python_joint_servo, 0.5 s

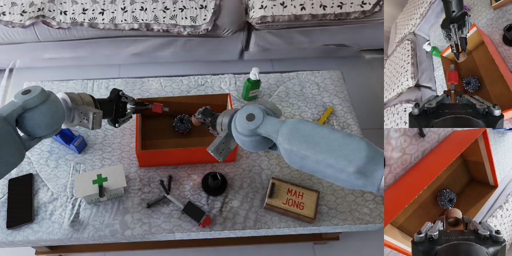R joints 24 52 -72 88 -19 -9 -33, 653 -49 137, 58 35 -74, 40 67 63, 32. L joints -29 -40 69 -85 -18 -6 30, 646 90 223, 46 -64 -62, -68 19 -71, 7. Camera 116 -3 967, 52 -2 -85, -5 -100 0
right.servo_j([0.419, 0.913, -1.249, 1.544, -0.338, -0.156, -0.575])
right.gripper.move(0.032)
left.servo_j([-0.503, -0.702, 1.200, -1.475, -0.318, -0.109, 0.515])
left.gripper.move(0.007)

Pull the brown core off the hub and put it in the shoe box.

right.servo_j([0.490, 1.286, -1.423, 1.170, -0.447, -0.024, -0.995])
right.gripper.move(0.000)
left.gripper.move(0.000)
